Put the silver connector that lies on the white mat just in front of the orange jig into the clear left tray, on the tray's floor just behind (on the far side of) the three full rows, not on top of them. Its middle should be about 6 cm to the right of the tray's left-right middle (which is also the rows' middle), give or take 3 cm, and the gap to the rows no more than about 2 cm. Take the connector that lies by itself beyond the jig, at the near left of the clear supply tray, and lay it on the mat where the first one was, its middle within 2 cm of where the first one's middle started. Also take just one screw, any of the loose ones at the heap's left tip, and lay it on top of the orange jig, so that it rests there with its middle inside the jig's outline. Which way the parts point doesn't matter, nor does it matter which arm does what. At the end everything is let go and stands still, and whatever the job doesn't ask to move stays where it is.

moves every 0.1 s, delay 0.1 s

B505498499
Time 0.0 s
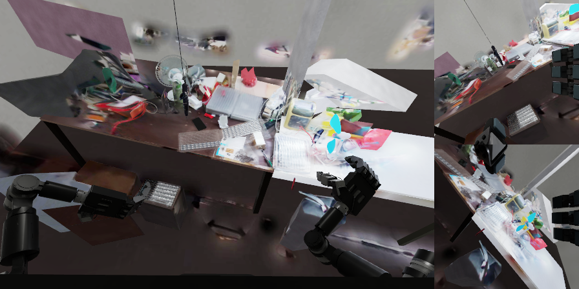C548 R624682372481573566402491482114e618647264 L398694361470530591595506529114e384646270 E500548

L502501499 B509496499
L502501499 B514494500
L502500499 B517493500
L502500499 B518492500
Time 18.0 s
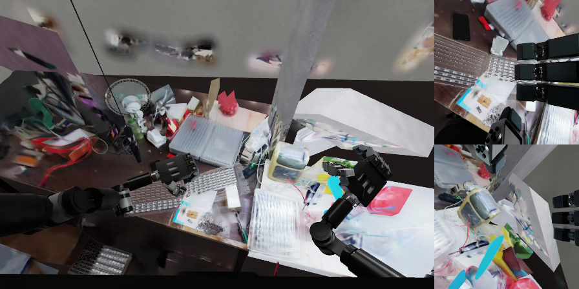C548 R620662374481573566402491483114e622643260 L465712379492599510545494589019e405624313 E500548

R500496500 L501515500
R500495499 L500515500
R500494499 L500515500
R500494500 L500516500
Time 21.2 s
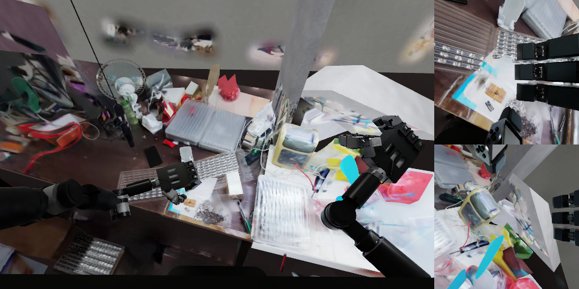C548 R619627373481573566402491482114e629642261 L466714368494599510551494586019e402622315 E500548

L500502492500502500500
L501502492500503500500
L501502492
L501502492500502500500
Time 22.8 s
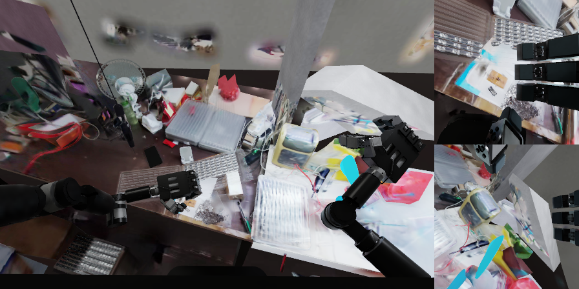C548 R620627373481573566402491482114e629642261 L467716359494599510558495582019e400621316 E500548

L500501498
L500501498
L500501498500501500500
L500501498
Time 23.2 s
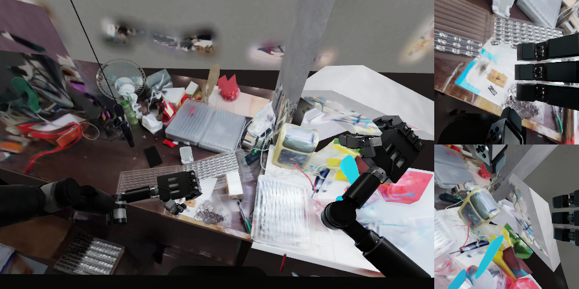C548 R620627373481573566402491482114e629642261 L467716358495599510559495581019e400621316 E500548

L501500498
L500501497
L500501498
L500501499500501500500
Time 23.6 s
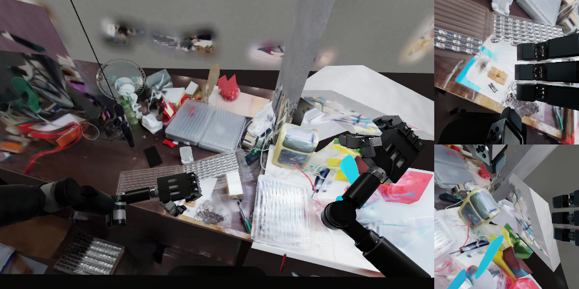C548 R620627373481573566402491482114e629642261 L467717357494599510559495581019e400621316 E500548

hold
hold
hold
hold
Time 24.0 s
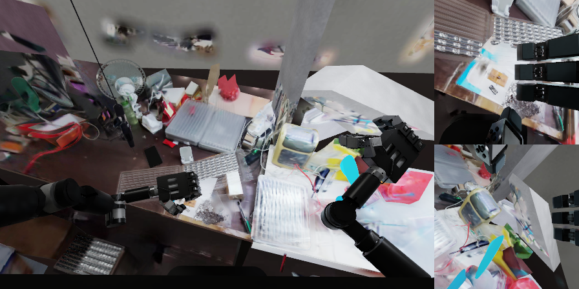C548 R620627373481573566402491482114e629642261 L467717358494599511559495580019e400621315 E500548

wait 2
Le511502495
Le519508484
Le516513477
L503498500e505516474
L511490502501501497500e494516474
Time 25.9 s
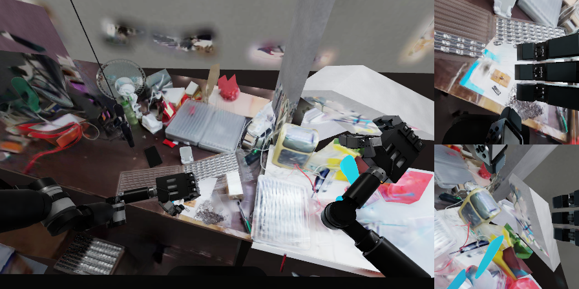C548 R620627373481573566402491482114e629642261 L465718357493599511559495580019e402628304 E500548

L505497499
L502499499
hold
hold
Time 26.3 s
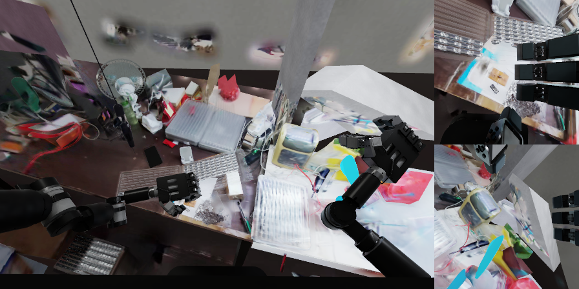C548 R620627373481573566402491482114e629642261 L466717357494599511560495580019e402629303 E500548

hold
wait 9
R500495499508500500500
R500490498516500500500
R501490497518500499500
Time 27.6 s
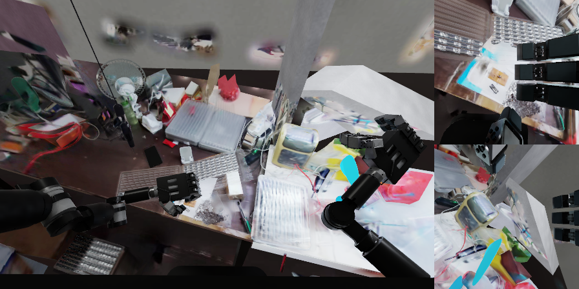C548 R619625373480567572402492481114e629642261 L467717357494599511560495580019e402629303 E500548

R501490497518501499500
R501489498517501499500
R500489498518500500500
R500489498518500500500
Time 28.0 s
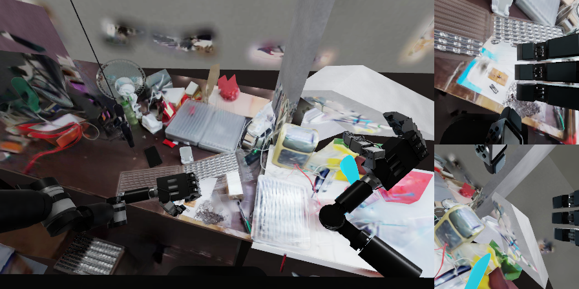C548 R620620372481544588402498480114e629642264 L467717357494599511560495580019e402629303 E500548

R500489498518501499500
R500490497518501499500
R500489498518500500500
R500494499510500500500
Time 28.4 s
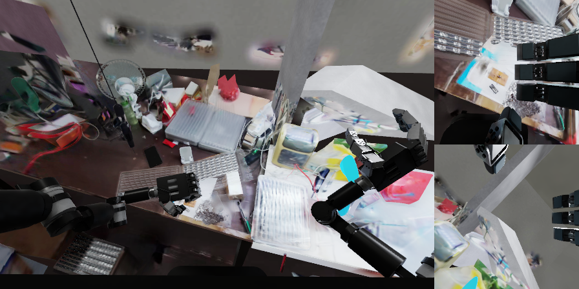C548 R620615371481518596402504480114e624643270 L467717357494599511560495580019e402629303 E500548

hold
hold
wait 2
L499501501e500501500
L496503503500499501500e500500501
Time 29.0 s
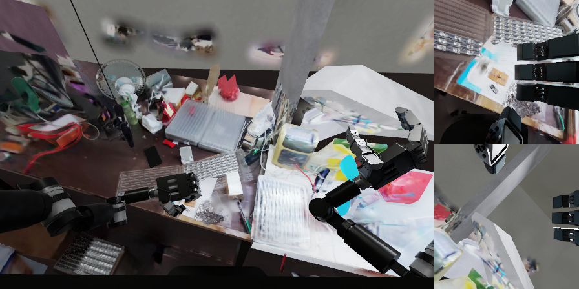C548 R620614371481513597402505480114e623643272 L467717357494599511560494580019e402628303 E500548

L491506506501498503500e502498504
L487508507501498504500e502497506
L487508506501498503500e501497507
L487509504500498503500e501496508
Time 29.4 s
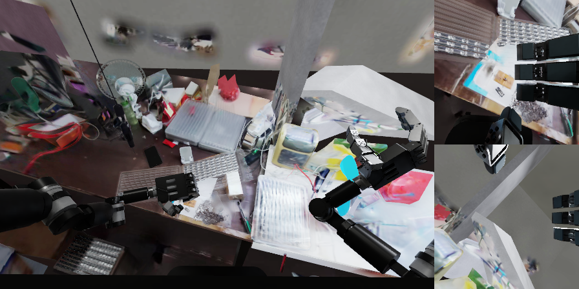C548 R620614371481513597402505480114e622643272 L463719359490599512558496581019e402628305 E500548

L489508502499499503500e501494510
L493506499e500494511
L498503496e500493511
L504500494499501499500e500493510
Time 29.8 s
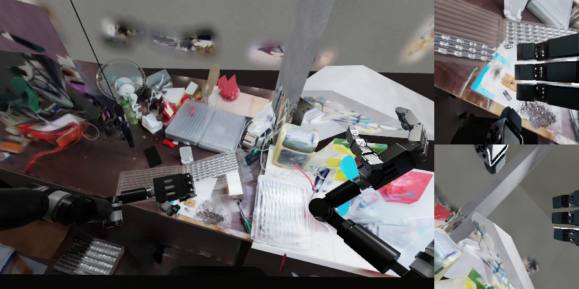C548 R620614371481513597402505480114e622643272 L459722359486598512557498582019e402625310 E500548

L509496494498501498500e499493510
L511493495499502497500e498493510
L513490497500502496500e496495508
L513490497501502496500e496496507
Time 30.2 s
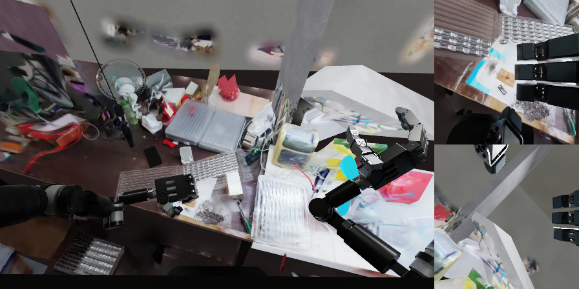C548 R620614371481513597402505480114e622643272 L463720357490599510558497581019e402622313 E500548

L511491499501501496500e496497505
L506494500e498499503
L502498501e500499501
hold
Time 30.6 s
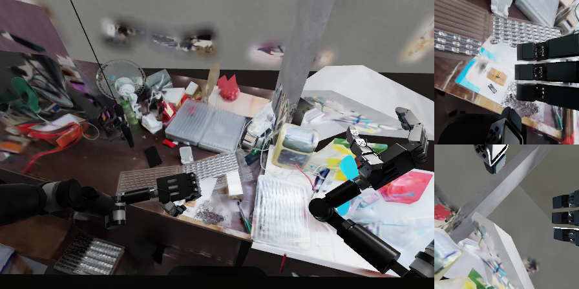C548 R620614371481513597402505480114e622643272 L467717357495599511559494580019e401621315 E500548

hold
hold
hold
Le510505491
Le517512480
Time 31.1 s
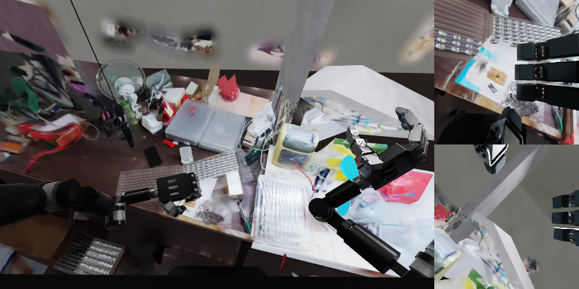C548 R620614371481513597402505480114e622643272 L466717357494599511559494581019e401621314 E500548

L500499504e510516475
L505495502e499517473
L516487503501501495500e488517475
L526481499499503493500
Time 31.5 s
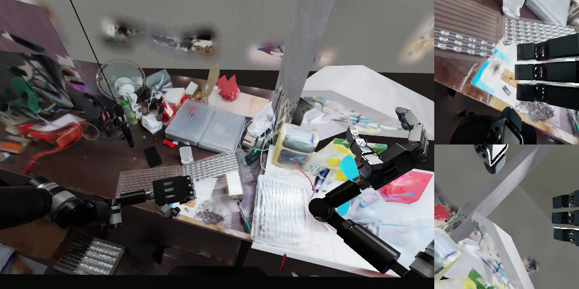C548 R620614371481513597402505480114e622643272 L460722357487598512557497582019e404626307 E500548

L531481492498504492500
L531480494498503492500e498506492
L530481494498503492500e497506491
L531481492498503491500
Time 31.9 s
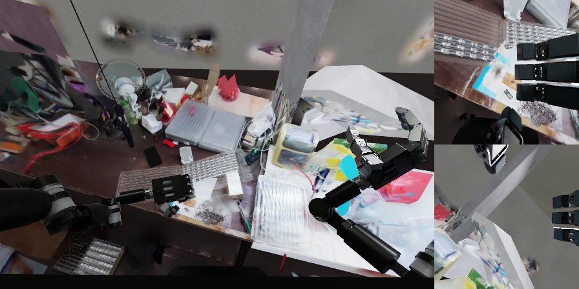C548 R620614371481513597402505480114e622643272 L459721359486598514557497582019e401628304 E500548

L532482490497504491500
L533482489497504491500
L520488493498502494500e505501499
L512493496499502497500e505500501
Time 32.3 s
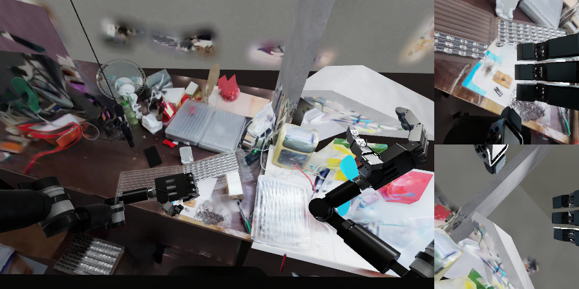C548 R620614371481513597402505480114e622643272 L464718358492599512558495581019e400629303 E500548

L507496498
L504498499
L502499499
hold
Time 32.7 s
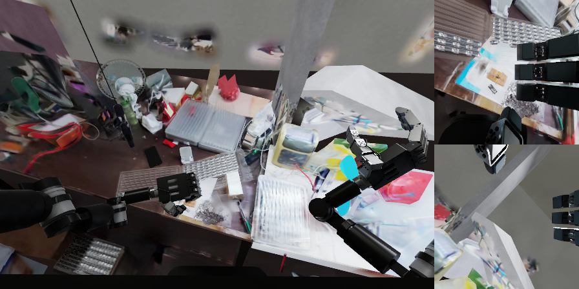C548 R620614371481513597402505480114e622643272 L467716357495599512560494580019e401629303 E500548

hold
hold
hold
B504498500
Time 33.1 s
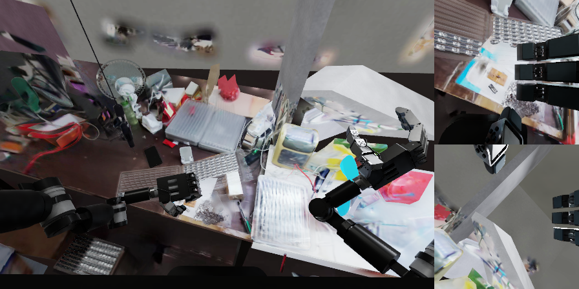C548 R620614371481513597402505480114e623643272 L467717357494599512560494580019e401629303 E500548

B509496500
B513493500
B516492500
B517491500
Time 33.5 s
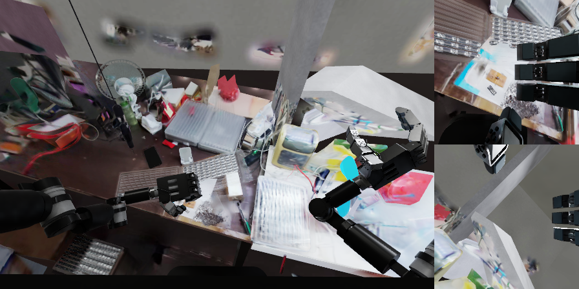C548 R619611372482513598402505481114e620640274 L466714360495599512561494579019e399627307 E500548

B517491500
B512493500
B508495500
hold
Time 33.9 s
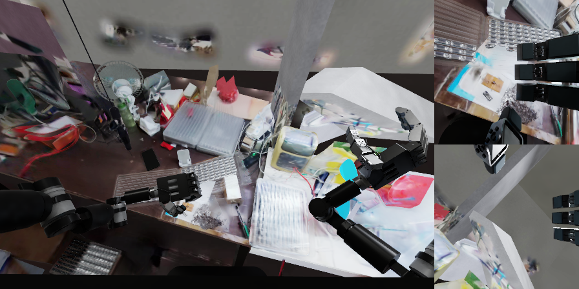C547 R617612373482513598402505481114e618641274 L464715361495599512561494579019e397627307 E500548

hold
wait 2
L496502502500499501500e500500501
L486505510502497503500e501498504
L475509518503495506500e501495508
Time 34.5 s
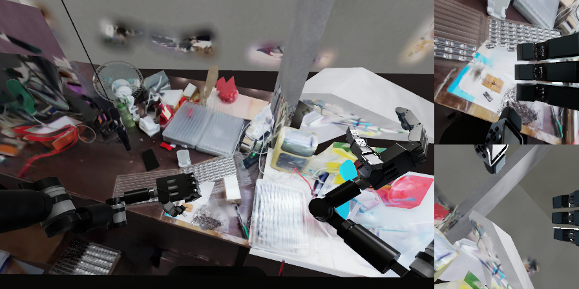C548 R621615369481513597402505481114e623644271 L466718356493599512559494580019e402629303 E500548

L466511521503494507500e501492513
L461512519503493508500e502489517
L462512511502493508500e502486519
L471508504500494506500e502484520
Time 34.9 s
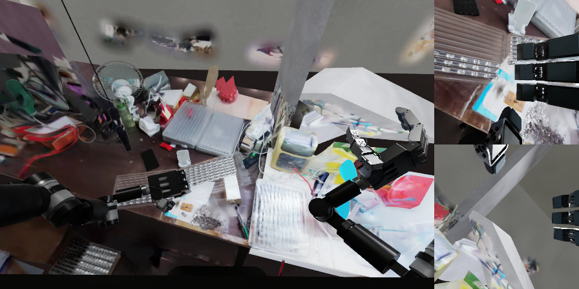C548 R621615369481513597402505481114e623644271 L452723364481597516552496586019e403625308 E500548

L485503495498495502500e500482521
L501497487497497499500e499481521
L517489482497499496500e499480520
L528481482498500493500e498481518
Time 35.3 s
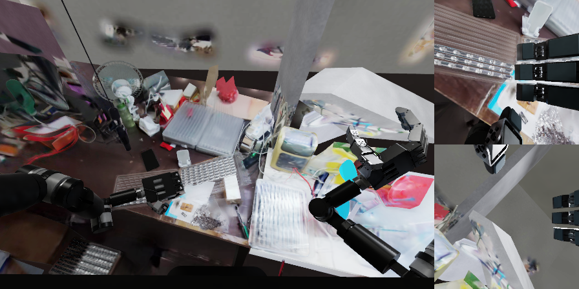C548 R621615369481513597402505481114e623644271 L447724361477597512547500589019e403618317 E500548

L536474483498500490500e497483515
L536472487499501490500e497486512
L530476491500501492500e497489509
L518485496500501495500e498494505
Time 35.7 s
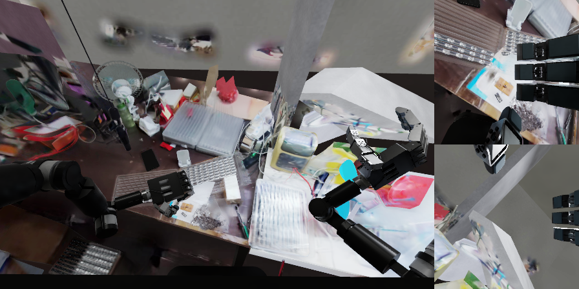C548 R621615369481513597402505481114e623644271 L461713355490599510547496588019e402611323 E500548

L507494499e500498502
hold
hold
hold
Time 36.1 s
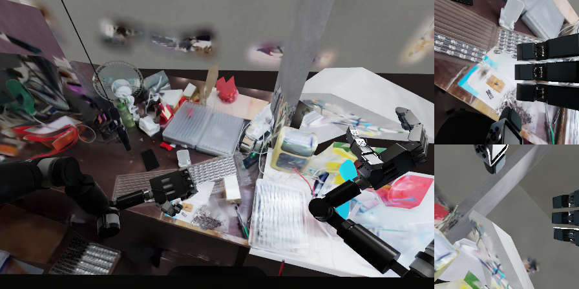C548 R621615369481513597402505481114e623644271 L465710354493599511547494588019e401610324 E500548

hold
Le485500502
Le470501503
Le465503501
Le464506497
L494503501e460508493
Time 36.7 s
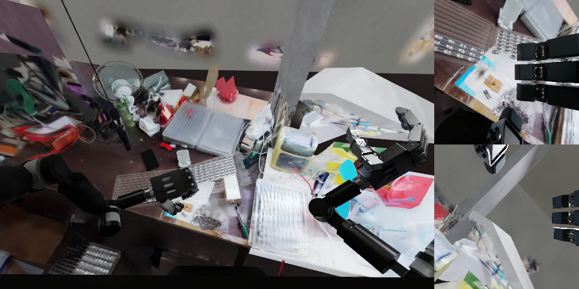C548 R621615369481513597402505481114e623644271 L467709355495599510547493588019e393610325 E500548

L488507498501500503500e456511489
L489506499502501503500e456513485
L491503502502502503500e456515480
L494500505503501502500e452519474
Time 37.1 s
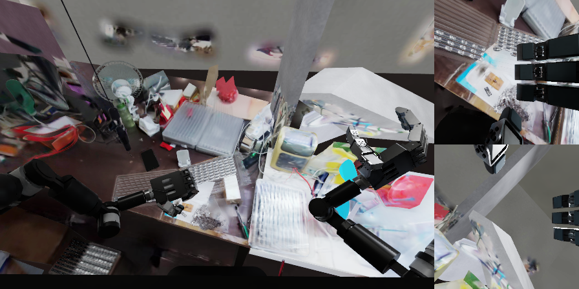C548 R621615369481513597402505481114e623644271 L466710353495600508546495589019e384613323 E500548

L492499507503501502500e454518477
L491499509504501503500e456516480
L489498512505501503500e458515483
L488498513505500503500e460513486
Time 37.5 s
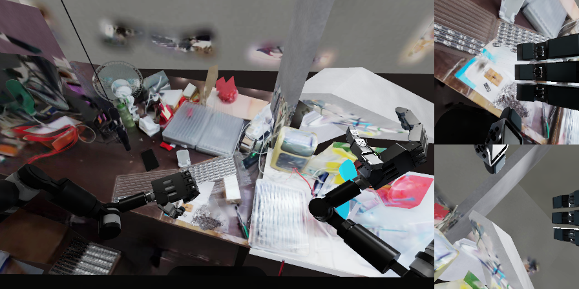C548 R621615369481513597402505481114e623644271 L468711351496600506547497588020e380615321 E500548

Re504510500 L487498514506500503500e462512488
Re504512500 L486498515506500504500e464510491
L490496513504500502500e476506495
L492494513505501502500e482503497
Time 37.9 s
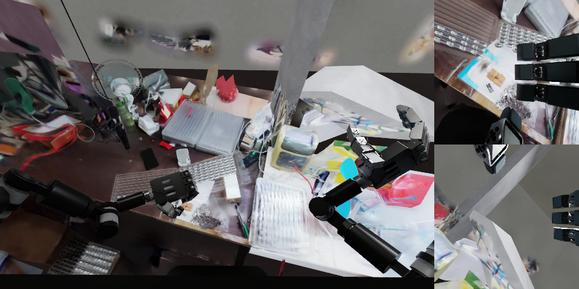C548 R617613373481513597402505480114e621644274 L462710353494600506546497589020e370616320 E500548

R500498500 L493495514505501502500e482504498
R500498500e505511501 L493495514505500501500e481505498
Re505513501 L493495513505500501500e479506499
L494495514505500501500e483505498
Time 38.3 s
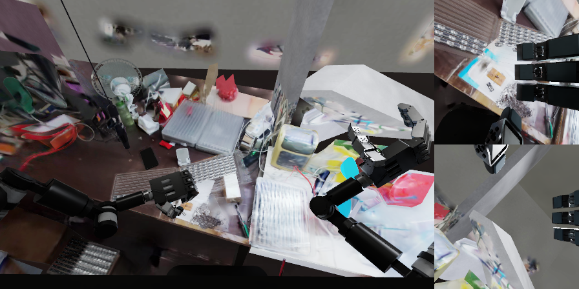C547 R622609373482513597402505481114e625641275 L466706355494600506547497588020e372613323 E500548

R500498500 L498489516505500500500e486502500
R500497500e504510501 L500488514503499499500e486501502
R500498500e505512501 L500492509e486503503
L499497506e491503502
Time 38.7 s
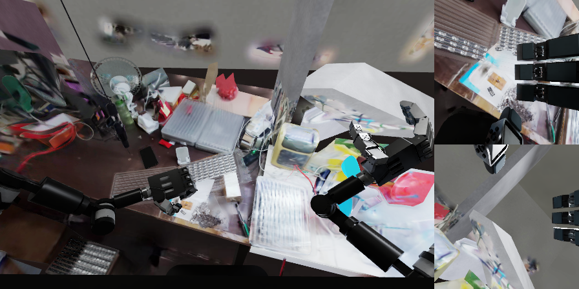C548 R621608373482513597402505481114e625643274 L464705357493599509547495588020e368613323 E500548

R500497500 L500495504e492501502
R500496500 L500495502e491501503
R500497500e504511501 L500496500e490502503
Re504514501 L500498501e489504503
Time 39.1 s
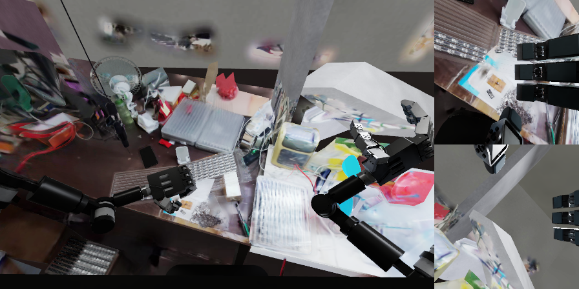C548 R621607373482513597402505481114e625643274 L464703358493599510547494588020e367612323 E500548

Le493504502
Le495502501
R500497500 L501495499e493500502
R500496500 L501495499e492501502
